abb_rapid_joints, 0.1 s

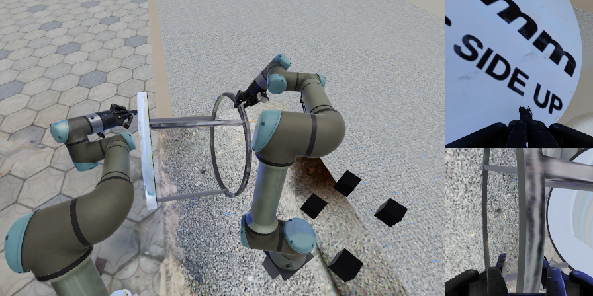R joints 48 -72 85 -99 -56 -25, 633 -441 565, 33 46 -83, 21 82 54, 43. L joints 80 -53 76 -166 -143 58, 783 36 647, 35 -86 -37, 89 19 41, 1. Camera -69 118 1321, 53 -34 -77, -54 -84 0
T_ROB_R: MoveAbsJ [48.0,-71.9,84.7,-99.2,-56.4,-24.8], vmax, fine, tool0;
T_ROB_R: g_MoveTo 42.6;
T_ROB_L: MoveAbsJ [80.3,-52.7,75.5,-165.9,-142.6,57.6], vmax, fine, tool0;
T_ROB_L: g_MoveTo 0.6;

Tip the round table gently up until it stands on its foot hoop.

T_ROB_R: MoveAbsJ [48.0,-72.1,84.9,-99.4,-56.8,-24.6], vmax, fine, tool0;
T_ROB_R: g_MoveTo 41.7;
T_ROB_L: MoveAbsJ [80.2,-52.7,75.2,-165.4,-143.3,58.0], vmax, fine, tool0;
T_ROB_L: g_MoveTo 0.4;
